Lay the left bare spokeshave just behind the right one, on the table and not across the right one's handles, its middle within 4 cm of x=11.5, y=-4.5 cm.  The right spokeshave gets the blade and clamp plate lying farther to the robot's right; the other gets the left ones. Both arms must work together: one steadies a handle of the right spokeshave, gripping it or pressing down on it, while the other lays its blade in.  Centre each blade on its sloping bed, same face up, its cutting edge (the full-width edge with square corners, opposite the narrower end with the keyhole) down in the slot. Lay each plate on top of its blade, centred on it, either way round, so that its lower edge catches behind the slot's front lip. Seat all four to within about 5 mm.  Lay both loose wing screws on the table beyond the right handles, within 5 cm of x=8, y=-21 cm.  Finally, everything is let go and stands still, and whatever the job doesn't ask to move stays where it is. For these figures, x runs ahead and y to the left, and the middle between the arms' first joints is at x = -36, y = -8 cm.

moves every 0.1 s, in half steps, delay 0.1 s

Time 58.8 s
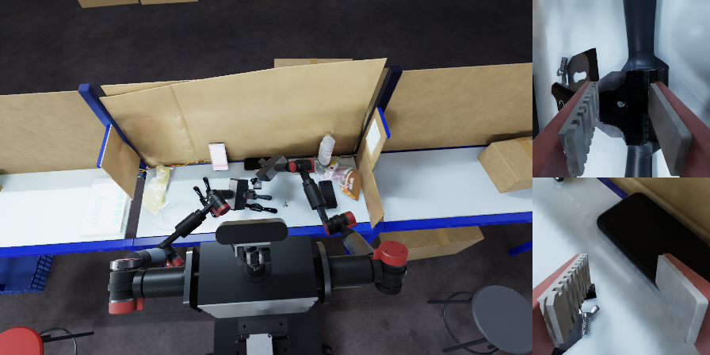C559 R482813451449573545564498577041e555768356 L473822420546578541486553416030e392780338

hold
L502494499
L502486499
L502492499
hold
L502506499
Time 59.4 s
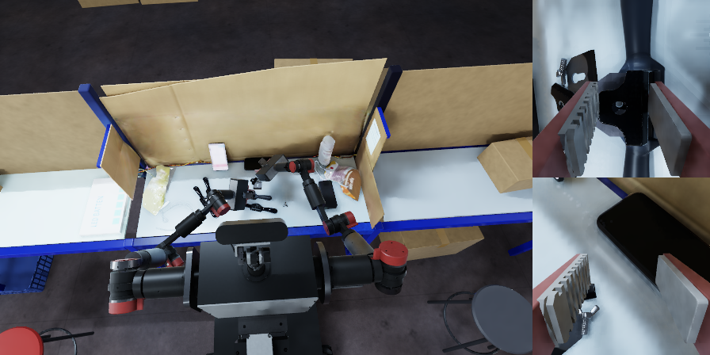C559 R482813451449573545564498577041e555768356 L473822419546579541485552416030e393780338

L502512499
L500508500
hold
hold
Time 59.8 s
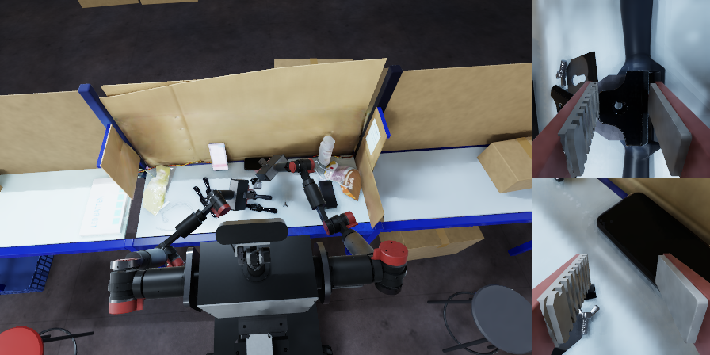C559 R482813451449573545564498577041e555768356 L474822420546578541486553416030e393780338

hold
L500500500500500500514
L500500500500500500508
hold
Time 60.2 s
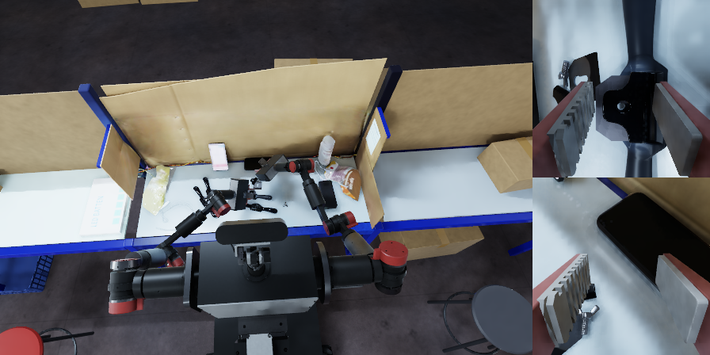C559 R482813451449573545564498577041e555768356 L474822420547578541486553416040e393780338

hold
hold
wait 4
L500484496
L498468490
